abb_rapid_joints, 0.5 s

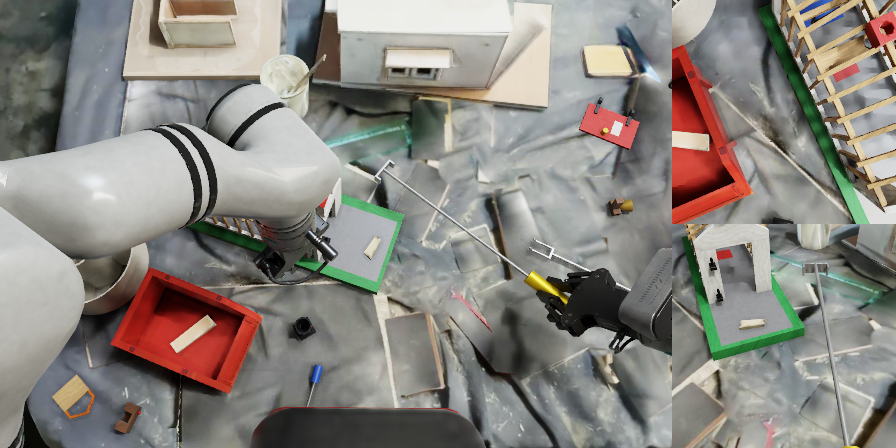R joints -13 83 -78 -109 -93 -77 127, 280 -268 82, 41 50 -76, 77 -64 0, 18. L joints 47 71 22 84 24 52 -275, 304 54 160, 4 1 -100, 72 -70 2, 21. Camera 108 2 853, 32 1 -95, 0 -100 -1
T_ROB_R: MoveAbsJ [-12.6,83.0,-77.6,-109.5,-93.2,-76.6,127.4], vmax, fine, tool0;
T_ROB_R: g_MoveTo 17.8;
T_ROB_L: MoveAbsJ [47.3,70.7,22.3,84.4,23.5,52.0,-275.1], vmax, fine, tool0;
T_ROB_L: g_MoveTo 21.3;

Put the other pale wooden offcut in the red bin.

T_ROB_R: g_MoveTo 0.0;
T_ROB_L: MoveAbsJ [49.7,72.8,16.4,79.9,28.2,55.3,-258.2], vmax, fine, tool0;
T_ROB_L: g_MoveTo 22.2;
